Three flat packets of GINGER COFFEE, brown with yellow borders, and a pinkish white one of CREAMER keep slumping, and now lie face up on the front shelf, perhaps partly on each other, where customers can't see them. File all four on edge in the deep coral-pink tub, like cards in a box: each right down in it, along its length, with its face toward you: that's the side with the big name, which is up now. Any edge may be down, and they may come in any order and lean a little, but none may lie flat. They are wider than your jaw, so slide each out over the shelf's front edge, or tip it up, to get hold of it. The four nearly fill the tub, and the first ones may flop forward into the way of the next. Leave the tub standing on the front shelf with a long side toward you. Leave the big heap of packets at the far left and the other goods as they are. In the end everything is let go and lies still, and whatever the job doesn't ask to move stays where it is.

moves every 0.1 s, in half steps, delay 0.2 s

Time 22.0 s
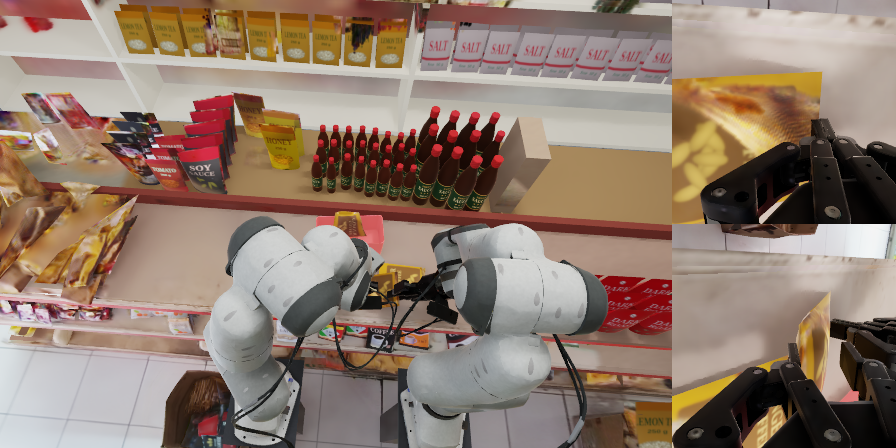C560 R546799355429570505430429502029e575648301 L521812359509600500400509502001e480653313

R496498498500500502475
R494496498500498502485 L504500496
R494496498500498502487 L504500498
R494496498500500502488 L504500498
R494496498498500502488 L504500498
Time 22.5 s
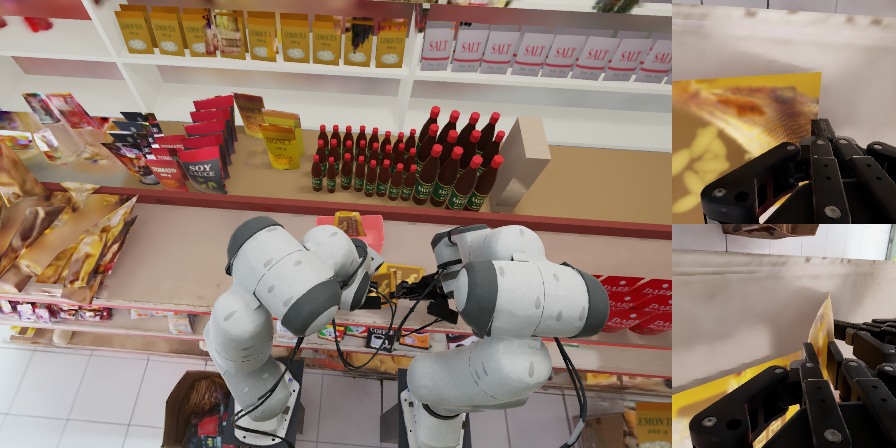C560 R546799355429570504430429502012e575647298 L521812359508600500400508503001e476652311

R494496498 L504500498
R494496498 L504500498
R494496498 L504500498
R492486500502494500490 L488476499
R492476502504490498490 L474450497
R490448510510482492490 L442430507500498496499
R495432512513476485490 L417432514500498492499
R491416518515468481490 L395462531499500484514
R489416521517464479490 L392486539499500478510
R485428531517464479490 L388500543499500474517
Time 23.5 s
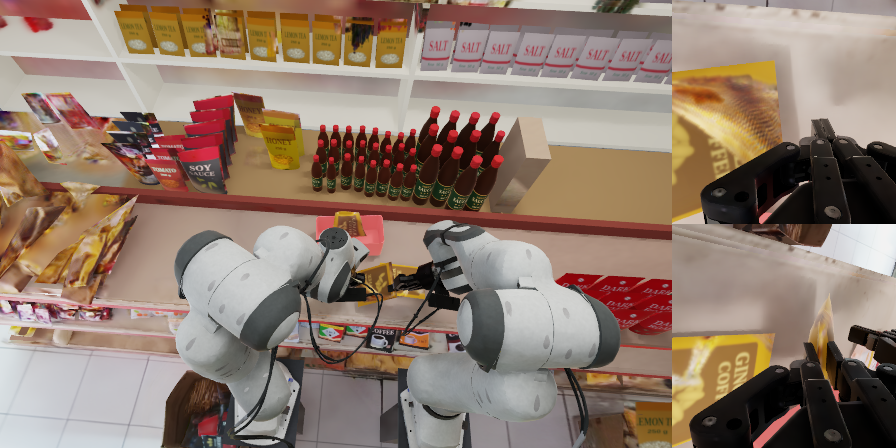C560 R543785358435576498426436480012e574646285 L506799363514599500401514502003e460647304

R482442535519464479490 L392496543499500474507
R480458539519464477490 L398488543499500472515
R480460545519464477490 L394490545501500472507
R478462547519464479490 L394494545501498474514
R478462547519464479490 L392496545499498476508
